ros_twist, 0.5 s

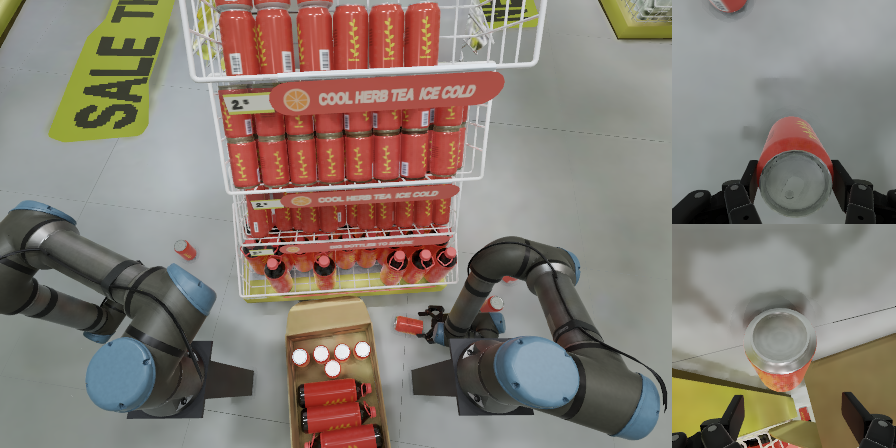R 209 -345 84, 6 81 -58, -95 22 21, 87. L 325 748 155, 0 0 -100, -71 -71 0, 65. Camera -28 -9 1564, 42 -1 -91, -1 -100 0

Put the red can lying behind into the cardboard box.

right_twist: {linear: {x: 0.000, y: 0.001, z: -0.093}, angular: {x: 0.01, y: 0.00, z: 0.00}}
right_gripper: {position: 0.086}
left_twist: {linear: {x: 0.000, y: 0.000, z: 0.000}, angular: {x: 0.00, y: 0.00, z: 0.00}}
left_gripper: {position: 0.045}
